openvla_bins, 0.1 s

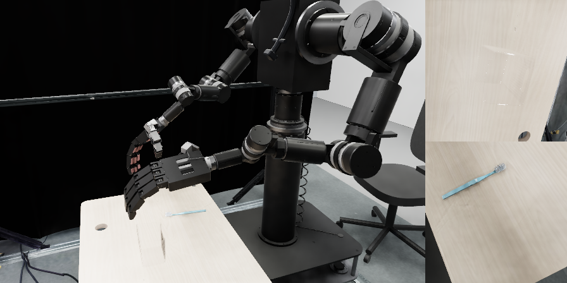R -260 79 1479, -32 73 -60, -17 58 79, 117, tips -37 84 167, 68 210 227, 64 238 202, 65 257 170. L -153 158 1086, -75 -7 65, 45 -77 44, 117, tips -34 -91 165, 53 -218 212, 49 -244 186, 47 -262 154. Camera 804, 0 -94 -34

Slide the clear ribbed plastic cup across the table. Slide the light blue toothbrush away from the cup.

132 130 126 127 125 125 255 128 128 128 128 128 128 128 128 128 128 128 128 129 128 130 132 129 127 245 128 128 128 128 128 128 128 128 128 128 128 128
